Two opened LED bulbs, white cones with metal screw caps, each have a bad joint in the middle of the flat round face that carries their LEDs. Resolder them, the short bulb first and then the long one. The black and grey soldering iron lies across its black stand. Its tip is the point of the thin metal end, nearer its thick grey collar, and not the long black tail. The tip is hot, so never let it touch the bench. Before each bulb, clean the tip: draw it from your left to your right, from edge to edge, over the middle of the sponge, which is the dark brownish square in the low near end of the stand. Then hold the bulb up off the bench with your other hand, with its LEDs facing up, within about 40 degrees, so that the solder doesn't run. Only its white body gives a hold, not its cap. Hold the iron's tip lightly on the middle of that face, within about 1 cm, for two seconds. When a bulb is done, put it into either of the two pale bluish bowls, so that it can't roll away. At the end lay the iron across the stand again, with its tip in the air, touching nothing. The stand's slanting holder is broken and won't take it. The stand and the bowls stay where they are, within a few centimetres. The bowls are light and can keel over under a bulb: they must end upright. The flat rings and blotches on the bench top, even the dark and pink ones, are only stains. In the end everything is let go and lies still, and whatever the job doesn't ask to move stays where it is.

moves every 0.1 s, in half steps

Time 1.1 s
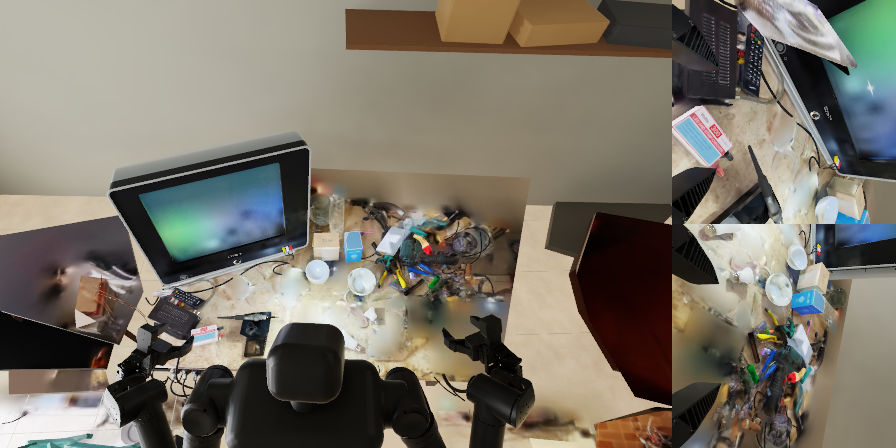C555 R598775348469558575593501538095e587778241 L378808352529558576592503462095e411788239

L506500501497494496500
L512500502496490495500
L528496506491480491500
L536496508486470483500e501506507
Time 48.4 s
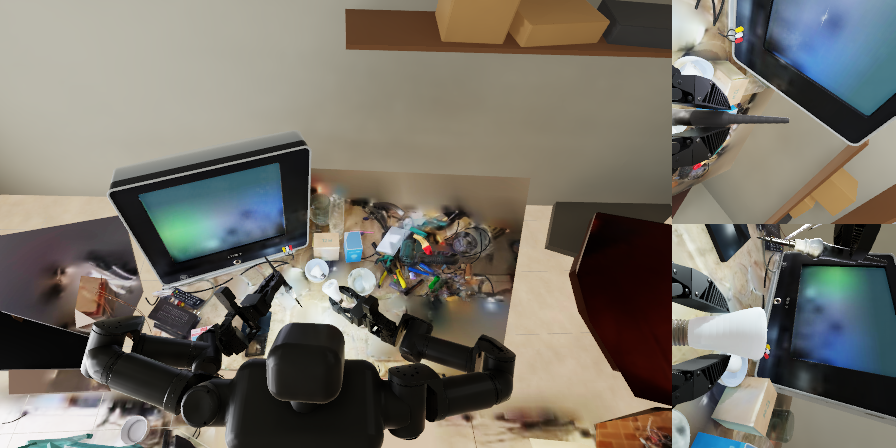C555 R505804384426525562565503576045e615754303 L458769383542517589573435478018e361733308

R538494530470502463490 L410562494456464481490
R541496534470502463490 L413560494455466482490
R542494536470500463490 L413556494455466482490
R544496537471502461490 L416548495459464480490
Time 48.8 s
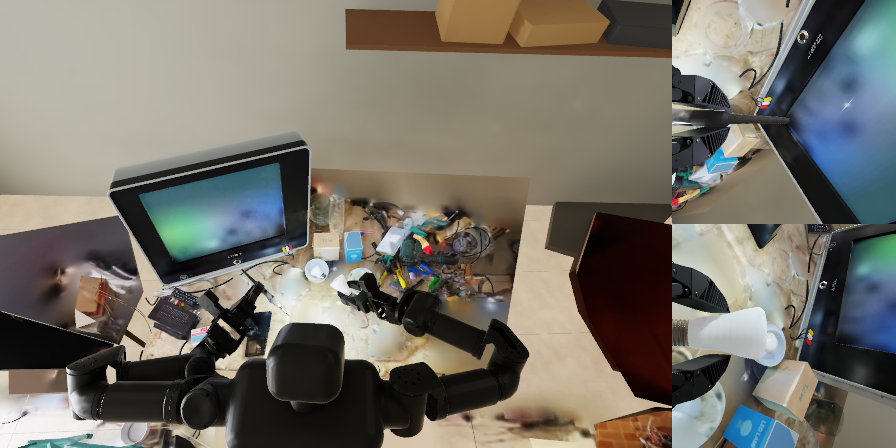C555 R514806389439559552567504574045e615745309 L439785381523545586564427522018e357739289

R543494542471502461490 L419544499462462482490e501526444
R545500543471502461490e460500583 L433544493458464484490
R548500546471504461490e446502591 L448542488458464484490
R543510542468504462490 L467534485461466484490
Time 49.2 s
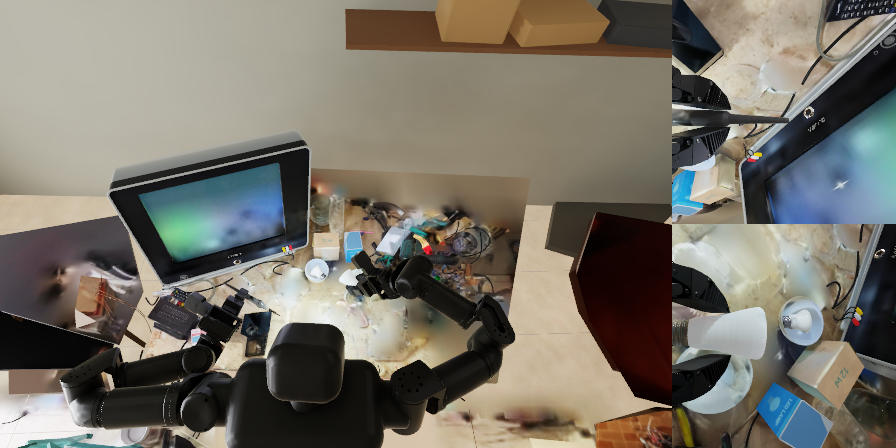C555 R523808396460585535568502573045e606743325 L426797378508570571544434561018e358739288

R544518544468504462490 L480538478458466484490
R547532539469506465490 L485534478458466484490
R547542535469506465490 L485532478458466484490
R539548525475504471490 L483538477457464483490
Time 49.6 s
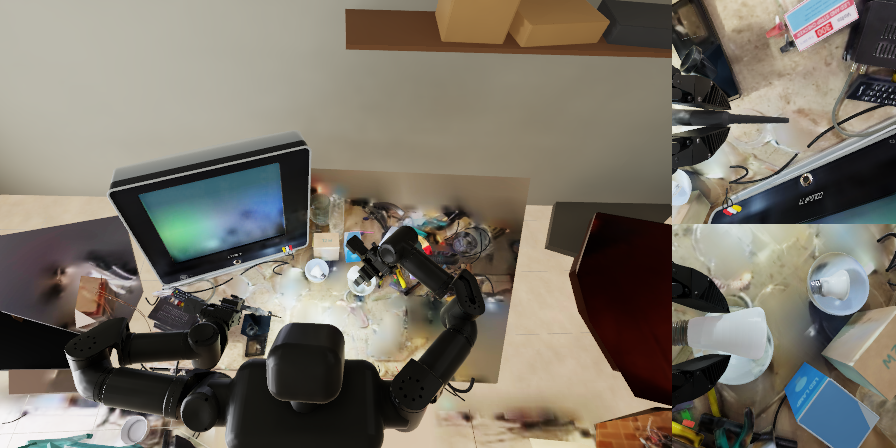C555 R532815403483597516570500571045e591740342 L423806371503588547522454586018e359730303

R526546519480502478490e439472545 L482538483457464483490
R521548507489502487490e467478523 L481554476458466484490e505576503
R515544506498502492490 L478564474458466484490e507578499
R511540497 L479568480468472487490e506568494
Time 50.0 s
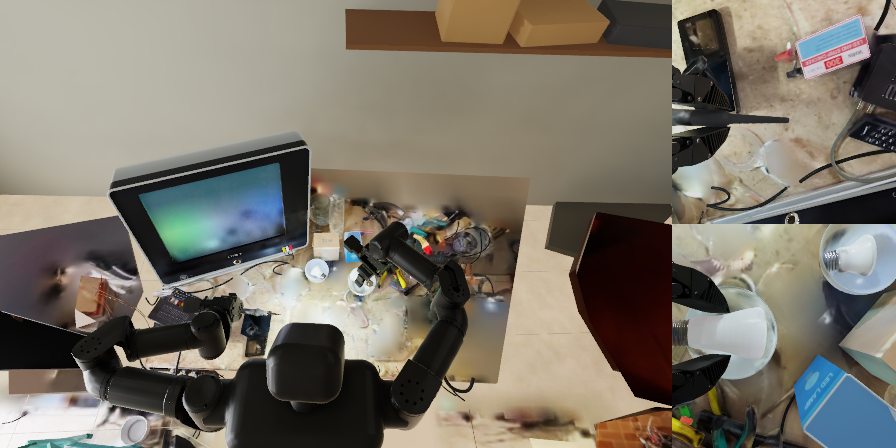C555 R534823405491599510571499570045e584737347 L421813369504595530506470595018e360738305

R504534497 L480570487478480490490e505554491
R504524497e498486504 L485558494488488496490
R505518496e498480504 L491540500
R509508500 L495520504
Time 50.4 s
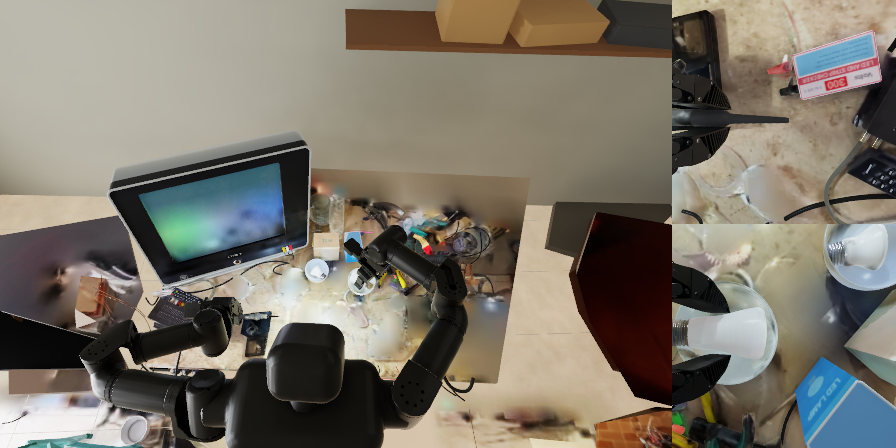C555 R535827405491599510571499570045e583737348 L419823367505597523499477597018e361745304

R504506497 L494512503
R502504496 L496506503
R502504496 L498502504e501518489
R504504497e498484504 Le500518491
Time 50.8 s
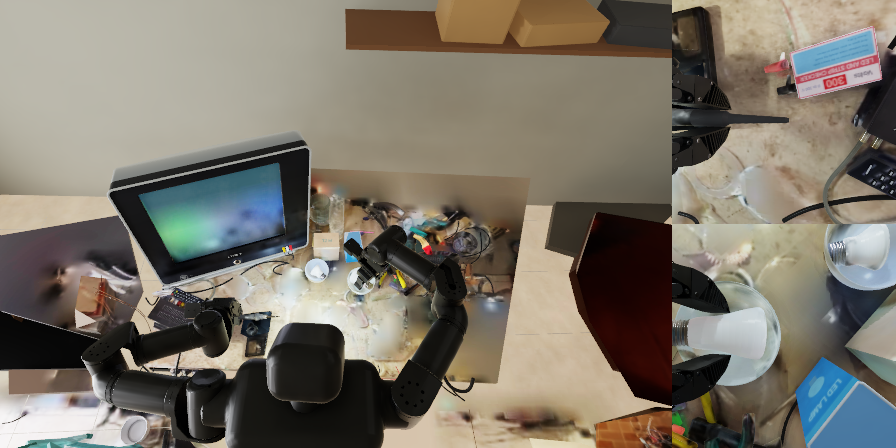C555 R534828405491599510571500570045e583736348 L419825368504597523499477597018e361747304

R504504497e498484504
R506502497
R502502496
R502502496
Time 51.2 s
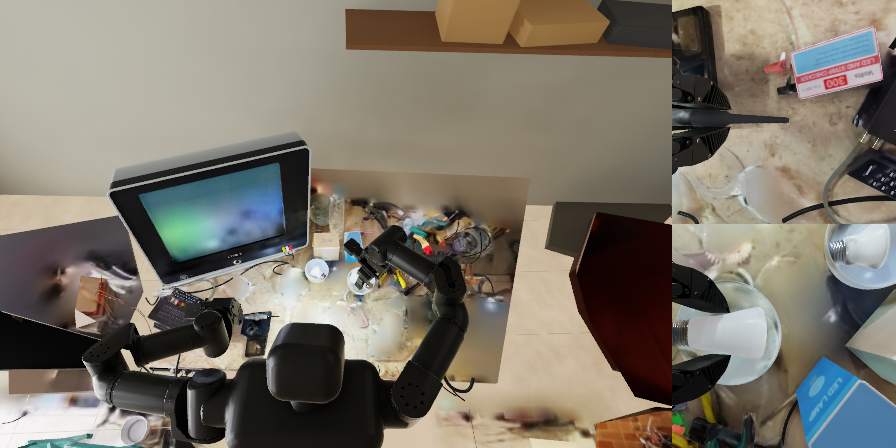C555 R535828405491599509571499570045e583734348 L419825368504597523499477597018e362747303

R502502496
R502502496
R502502496
R502502496
R502502496
R501502498
R503502499
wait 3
R502502501498500499514 L498500499500500500520
R502502501500500500512 L498500499500500500520
R502502501500500500510 L500500500500500500518
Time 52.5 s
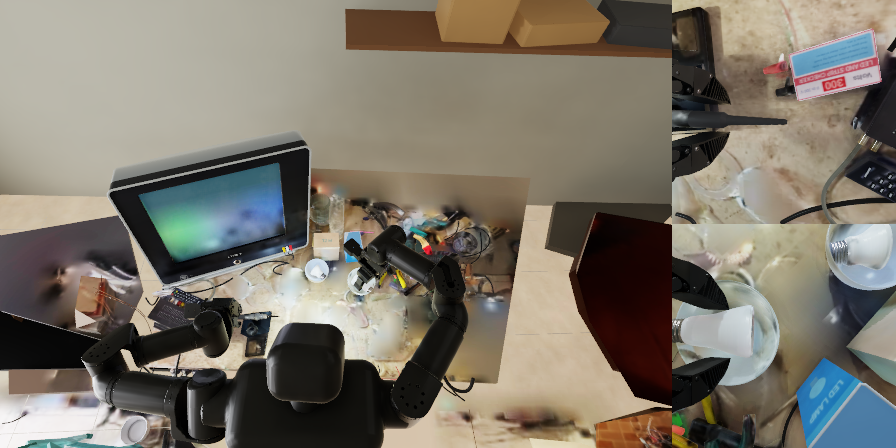C555 R535828405492599509571500570053e583734348 L418825367504597523499477597032e361747303

R501500498 L502498501503500499508
hold
hold
L501498503
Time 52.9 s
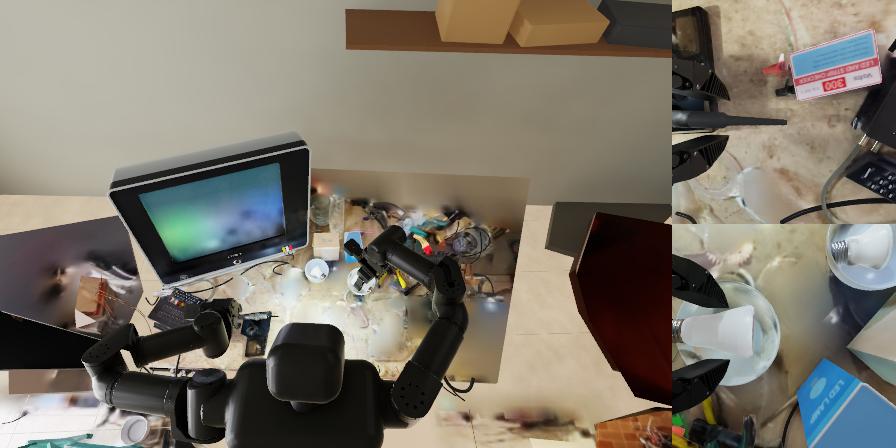C555 R535828405492599509571500570055e583734348 L418825367504597524498476597037e361747303

L501498503
L502498501
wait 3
R500494500 L502494501
R500490500 L501488498
R502476501 L499476497500500500540
R502466501 L498468495500500500540
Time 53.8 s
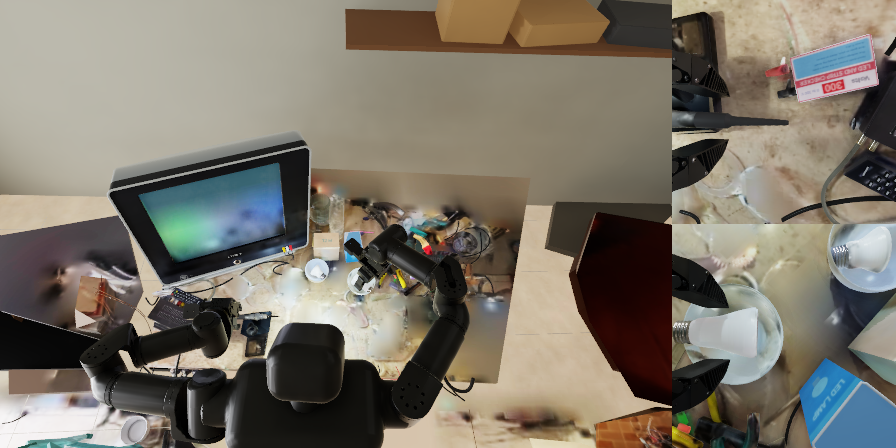C555 R535825404492599508571500570055e584733347 L418822367505597523498477597055e361746302

R505452498504500502539 L500454496500500500540e497496489
R509444491505500503539e526458485 L499444493500500500529e495494488
R518438484508500507531e546456470 L500448496503500499518
R525436479510500507514 L499452497502502501509
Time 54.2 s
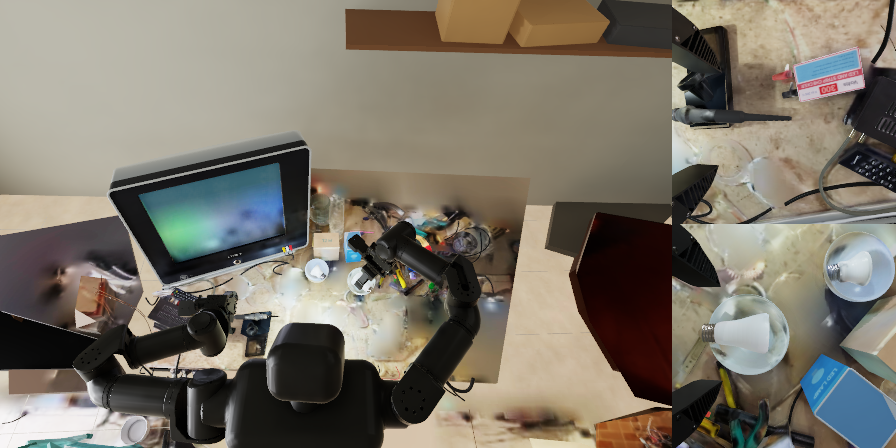C555 R538814401488599512571500570093e591726343 L418812365504597523498477597092e360744301

R526444473510500510500 L501464498
R521446475510498510500 L502474505
R515462481508500507500 L501488503
R507474488506500506500 L501494503e501514494
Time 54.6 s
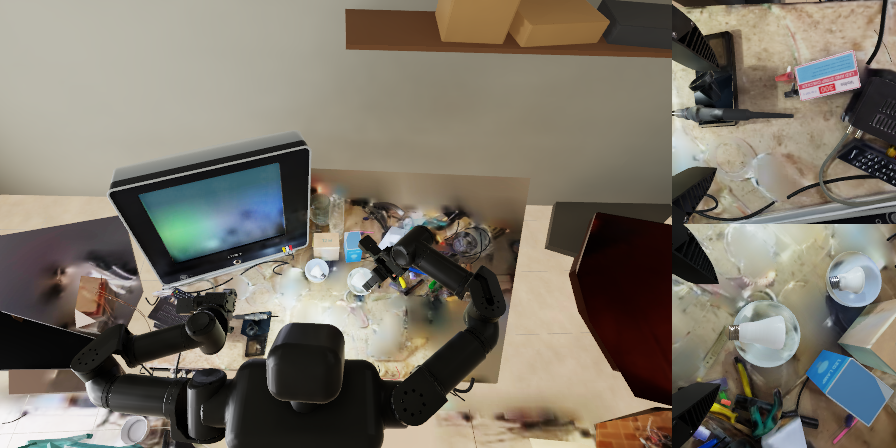C555 R542805396483597518571500570095e600724335 L418808365504597523499477597094e360743301

R501488494 Le501514494
R500494500 L504504497
R496498503
hold
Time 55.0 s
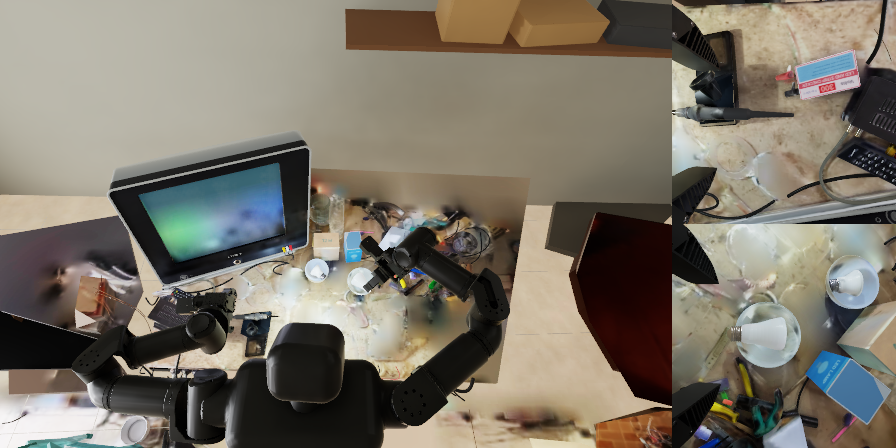C555 R542804396482597518571500570095e602724333 L418808365504597523499477597094e360745300

hold
hold
hold
hold
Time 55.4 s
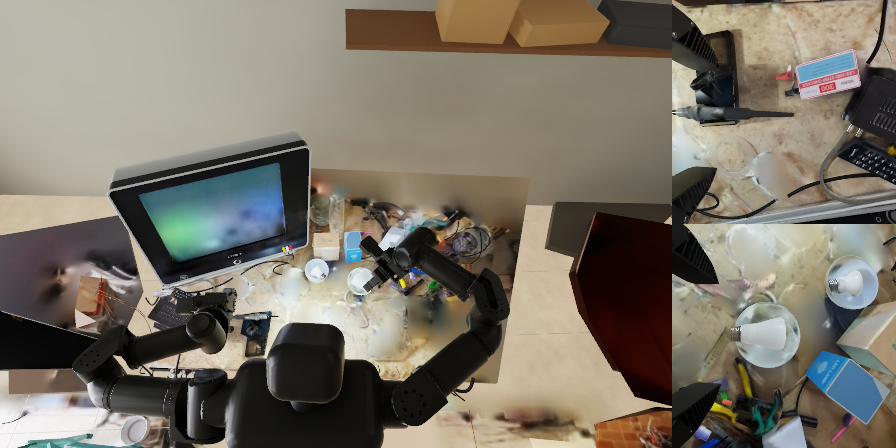C555 R542804396482597518571500570095e602724333 L418808365504597523499477597094e360745301

hold
hold
hold
hold
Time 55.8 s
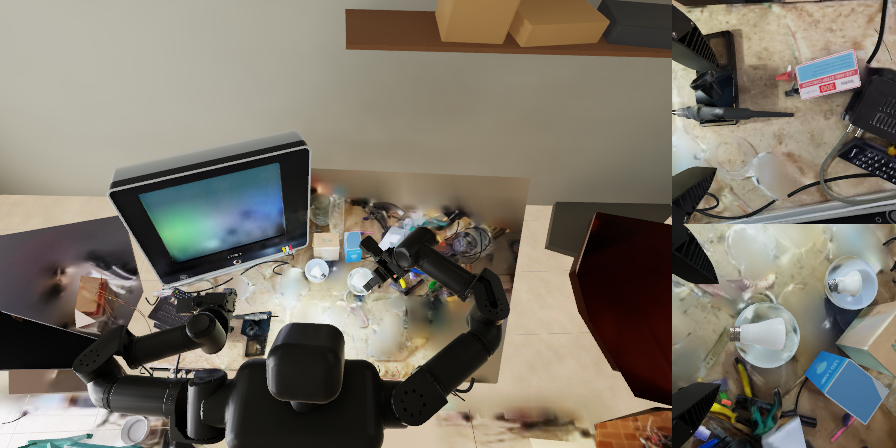C555 R542804396482597519571500570095e602724333 L418808365504597523499477597094e360745301

hold
hold
hold
hold
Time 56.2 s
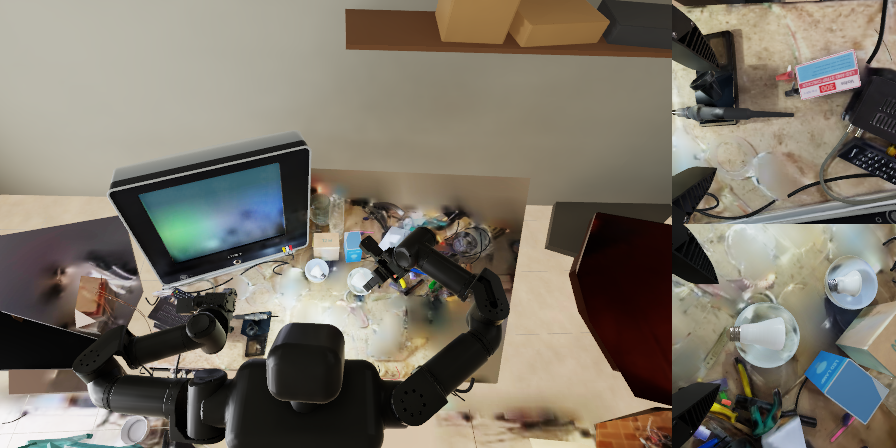C555 R542804396482597519571500570095e602724333 L418808365504597523499477597094e360745301

done
